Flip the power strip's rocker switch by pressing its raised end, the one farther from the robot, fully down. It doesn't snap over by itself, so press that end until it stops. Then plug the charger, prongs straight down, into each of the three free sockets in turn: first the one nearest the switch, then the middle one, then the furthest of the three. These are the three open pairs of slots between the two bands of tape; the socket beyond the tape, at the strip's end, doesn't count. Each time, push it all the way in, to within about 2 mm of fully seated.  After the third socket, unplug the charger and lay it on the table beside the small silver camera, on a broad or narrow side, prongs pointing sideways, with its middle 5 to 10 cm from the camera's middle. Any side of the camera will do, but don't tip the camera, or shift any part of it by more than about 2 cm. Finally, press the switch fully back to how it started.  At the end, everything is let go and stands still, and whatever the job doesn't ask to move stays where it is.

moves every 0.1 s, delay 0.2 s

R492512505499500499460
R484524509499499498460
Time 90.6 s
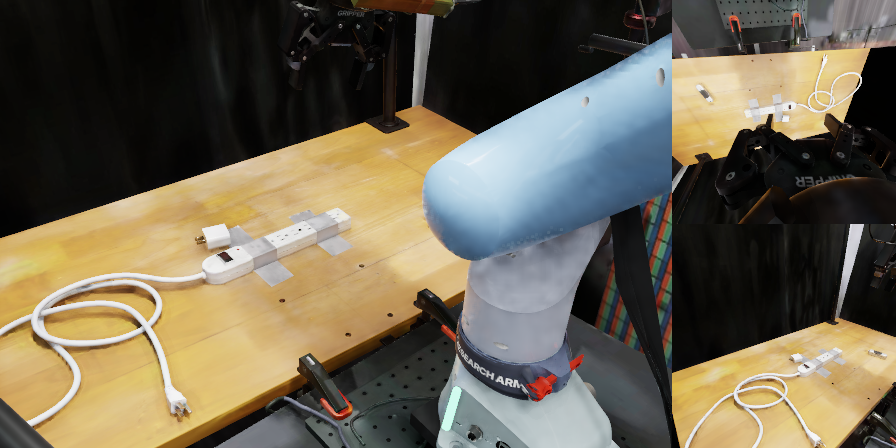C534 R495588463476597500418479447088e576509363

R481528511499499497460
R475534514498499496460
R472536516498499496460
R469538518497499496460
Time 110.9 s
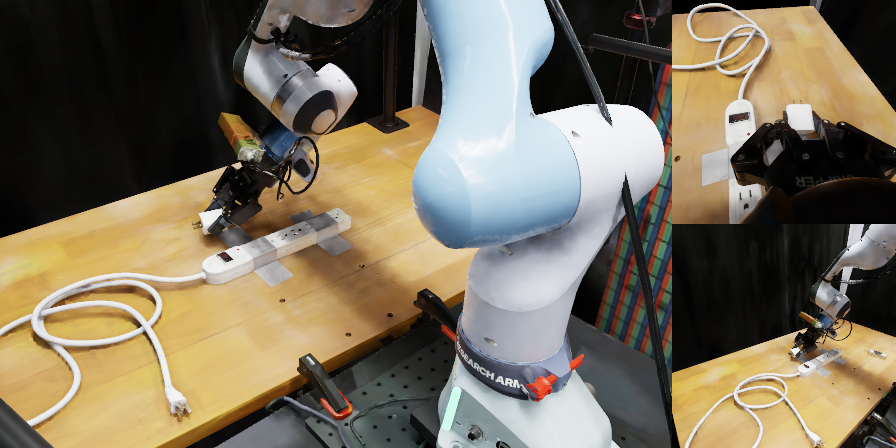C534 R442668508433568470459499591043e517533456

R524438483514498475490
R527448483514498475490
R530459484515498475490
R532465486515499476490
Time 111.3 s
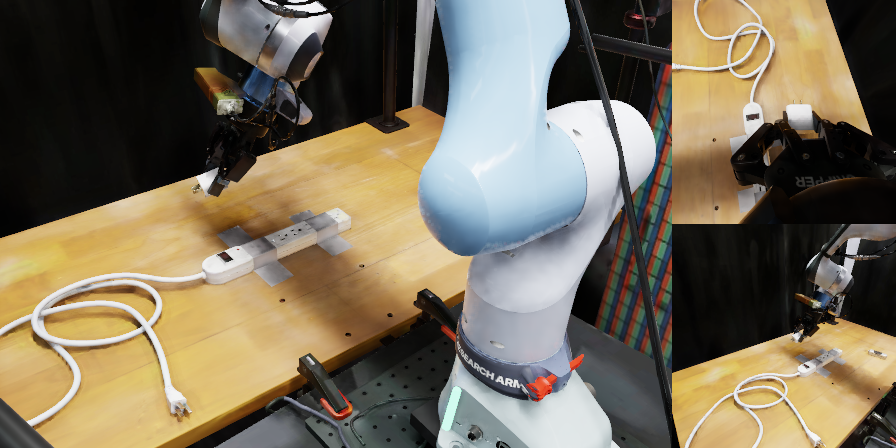C534 R445649508450584476455498589043e518519442

R531471488515499476490
R530475489515499477490
R529479490515498478490
R528482490515498478490
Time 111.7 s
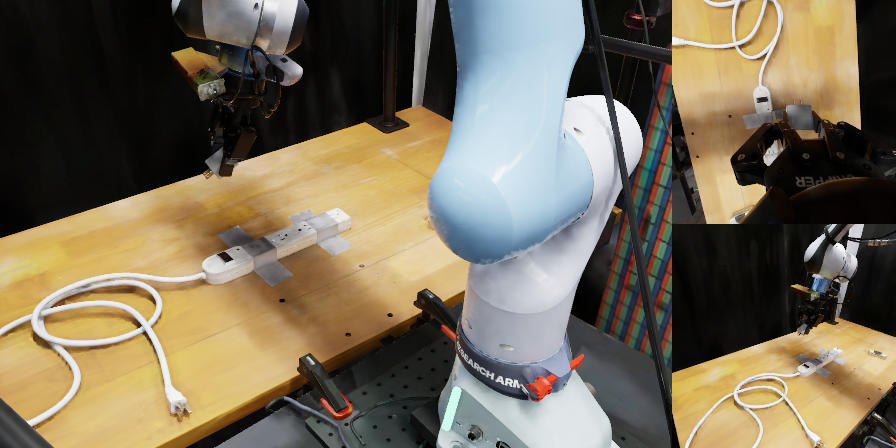C534 R451640507474596488451498587043e519511430

R527486491515498478490
R526488491515497479490
R525492491514497479490
R526495490514497479490
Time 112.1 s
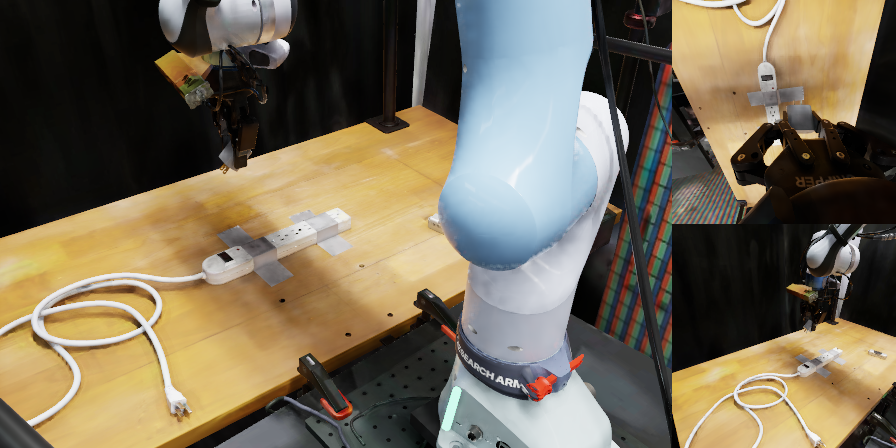C534 R458636506499600503448497586043e519508424

R526499490513497478490
R526502490513497478490
R525507491513497478490
R523513493514496477490
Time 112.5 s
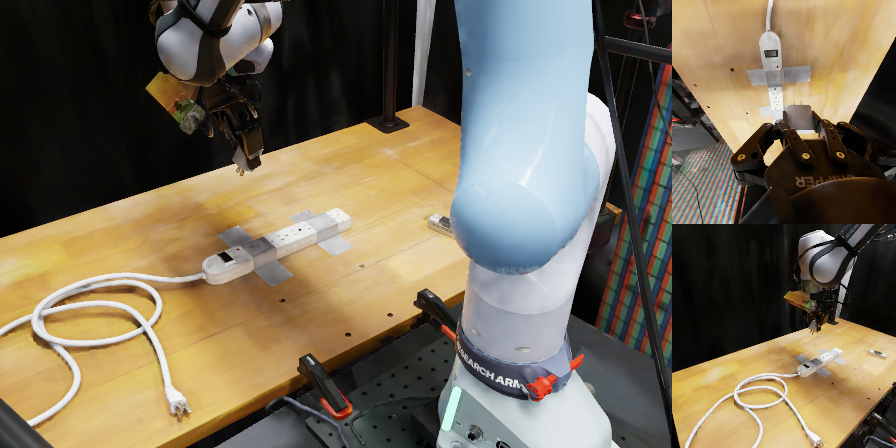C534 R464636505521596518445497583043e517507421

R522522495514496477490
R520529496513496477490
R517535498510497482490
R512535500508497487490
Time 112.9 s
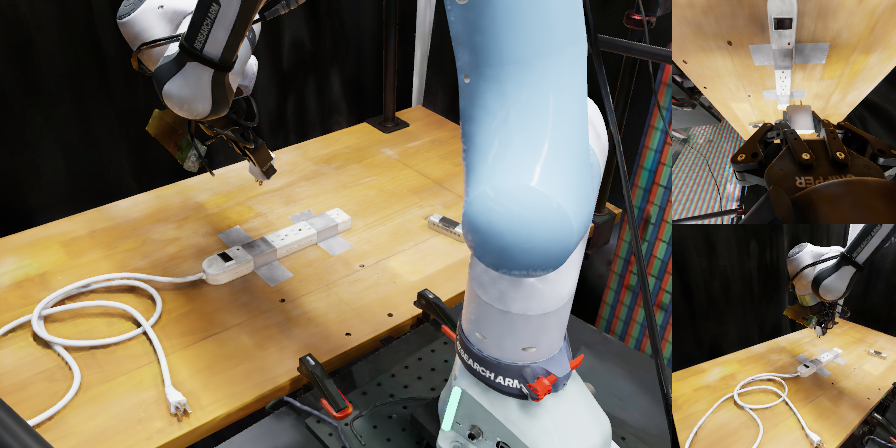C534 R471639503541585531442498581043e512509419

R509531503506498491490
R506524505504498493490
R502519505503498496490
R500515504502498498490
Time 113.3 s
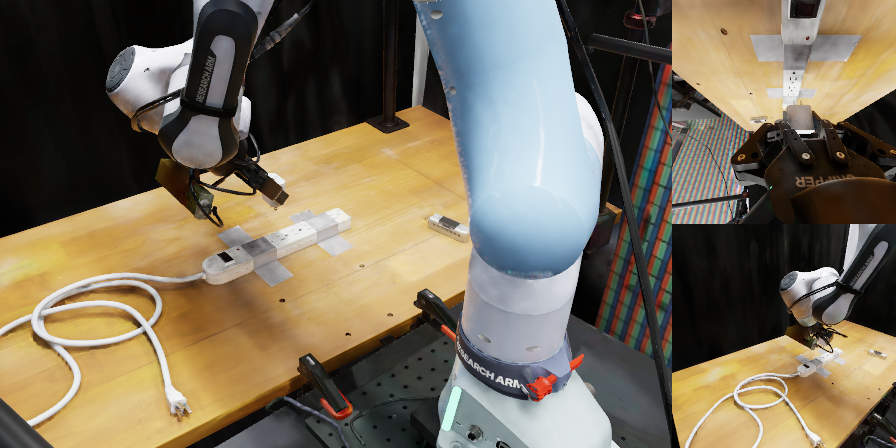C534 R475650502552576538441500581043e503515420

R498513503
R497511502
R497511502501497501490
R497511502500497501490
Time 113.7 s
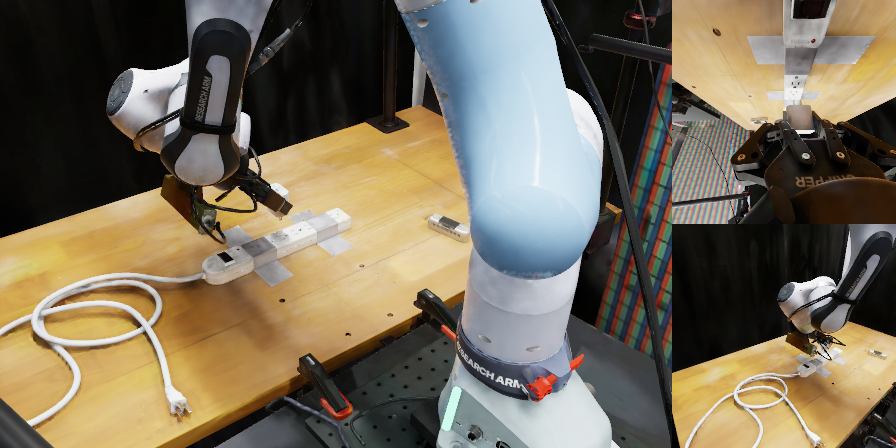C534 R476655503555574539442501581043e499519421

R497512501500497501490
R497510501
R497507501
R497504501
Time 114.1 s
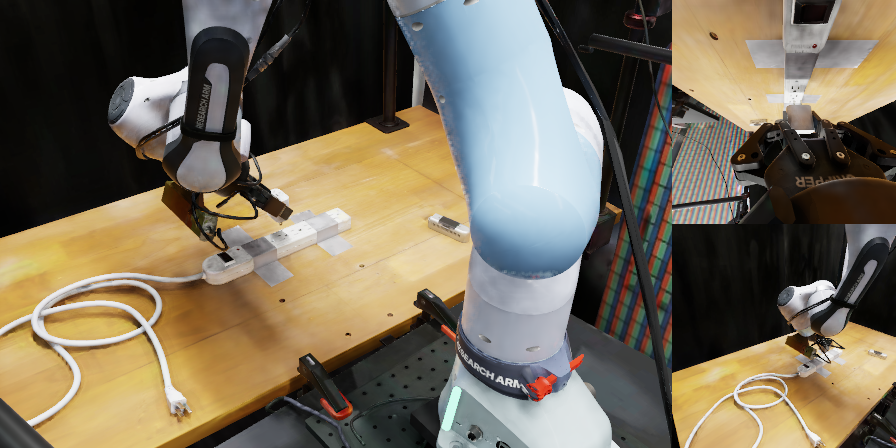C534 R476658503555574539441501581043e497520421

R497503501
R497502501
R498502501
hold
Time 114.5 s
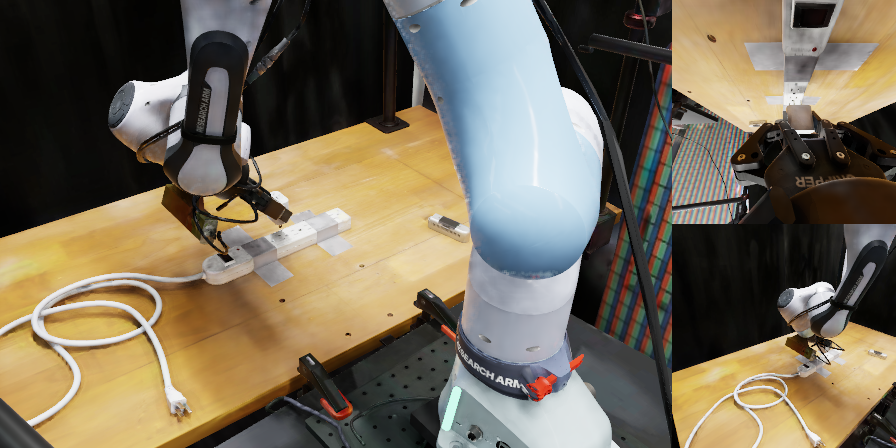C534 R476659503555574539441501581043e496521421

hold
hold
hold
hold
hold
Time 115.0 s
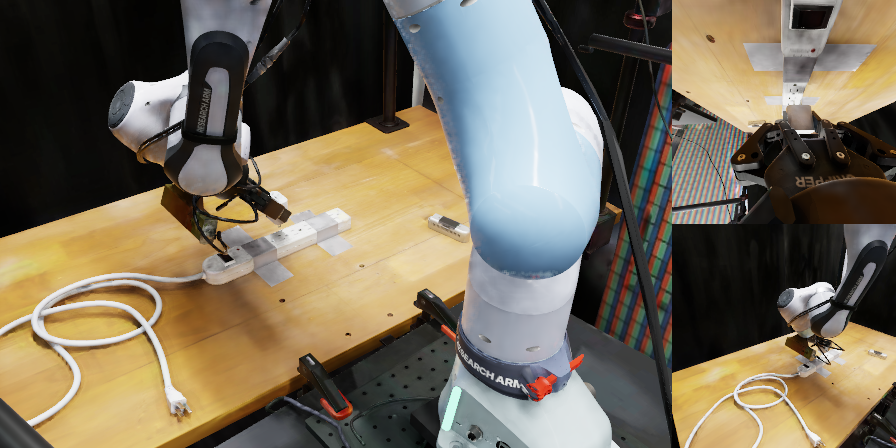C534 R475659503554574540440501580043e496521421

R502501499
R502500498
R502500498
R501500497
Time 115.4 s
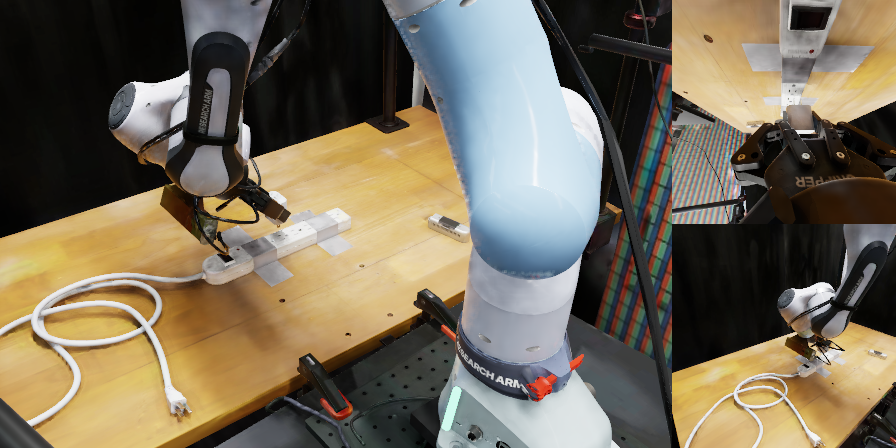C534 R475659504554574541439500580043e496521422

R501500497
R501500497
R501500497
R501500497
R501500497
R501500498
R501499498
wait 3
R502501499500501501490
R505504498499502502490
R505506498
R504508499
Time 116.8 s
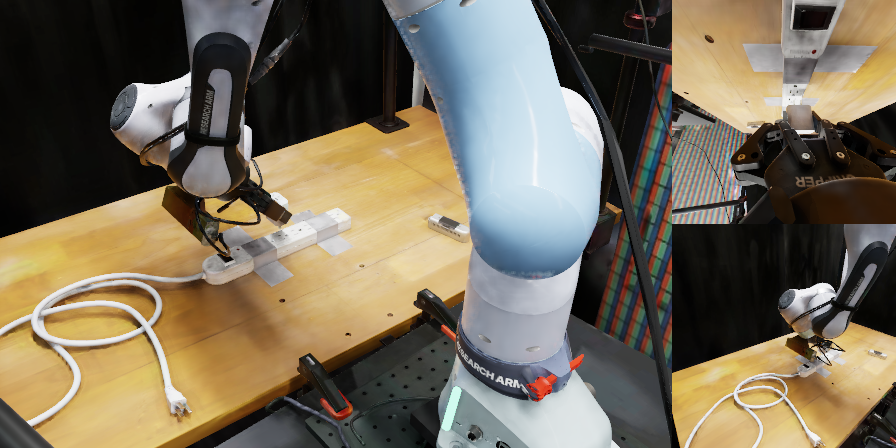C534 R476660503554574540440500580043e496521422

R501508499
R500508499
R499508499
R499508499
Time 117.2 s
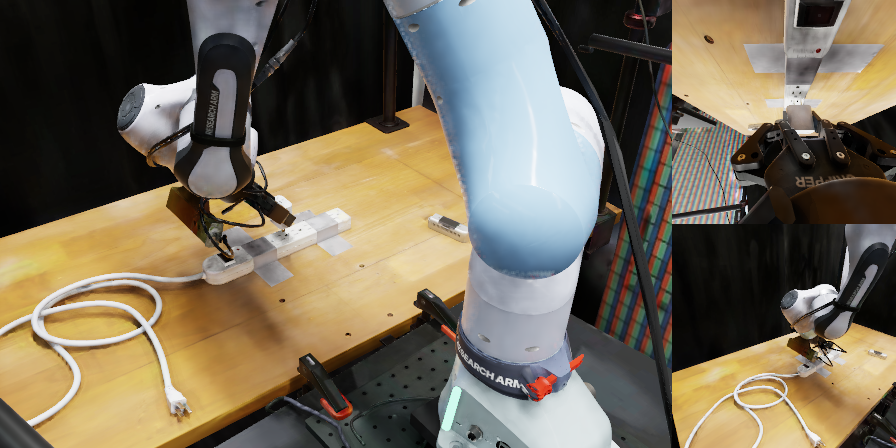C534 R477661503553575539441500580043e497521422

R499507500
R499506500
R499505501
R498505501
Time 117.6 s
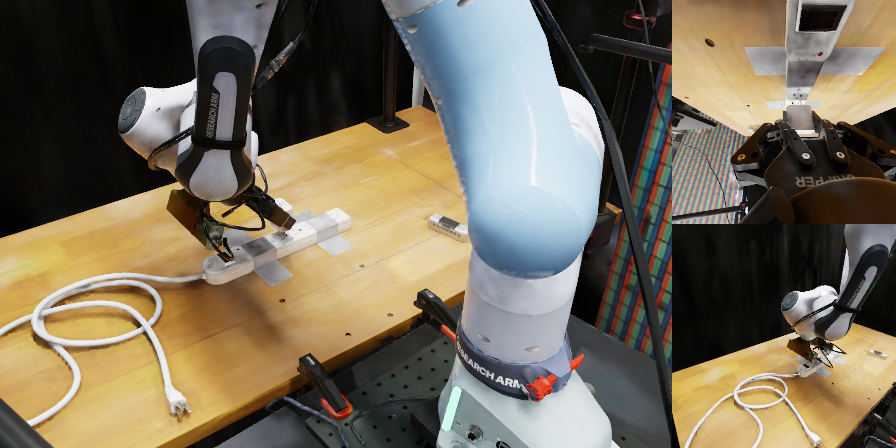C534 R477662503553575539441500580043e496522423

R498505501
R498504501
R498504501
R498503502
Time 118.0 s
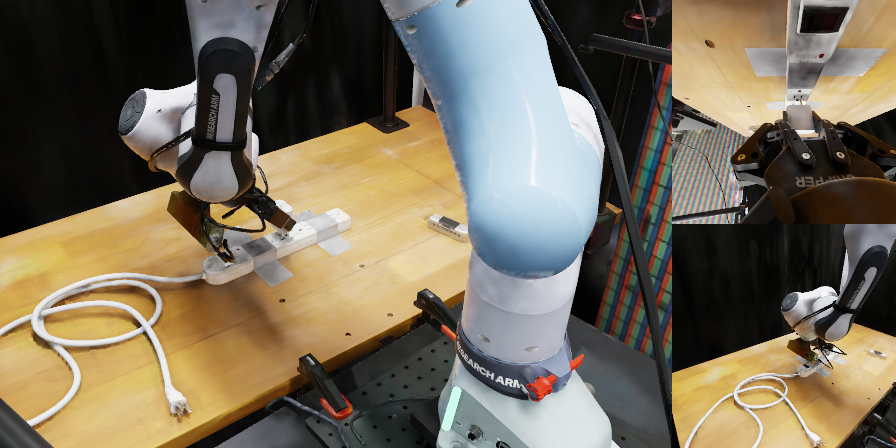C534 R477663503553575539441500580043e496522423

R498503502
R498503502
R498503502
R498504502
R498504502
R497503502
R497502502
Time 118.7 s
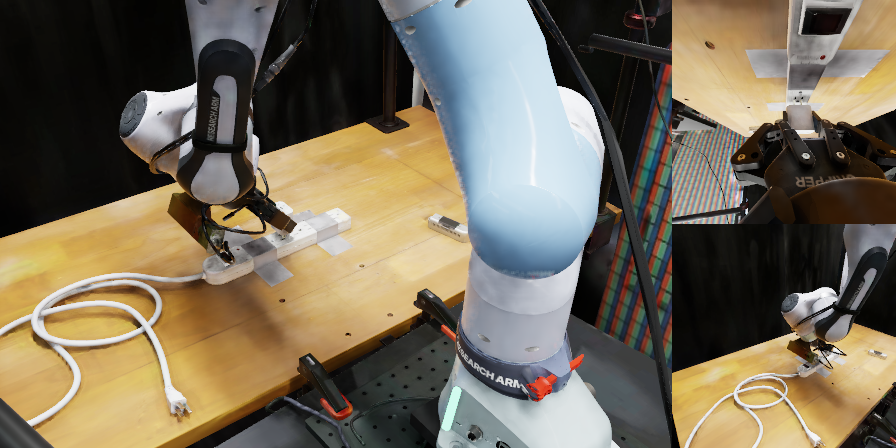C534 R478664502553575539441500580043e496522423

R497501503
R497501503
R497501503
R497502502
R497502502
R497503502
R497504502
R497504502
R497505502
R497505502
R497505502
R497505502
R497505502
R497505502
R497505502
R497505502
R498505502
R497505502
R496505502
R496505503
R495505503
R495505503
R495504503
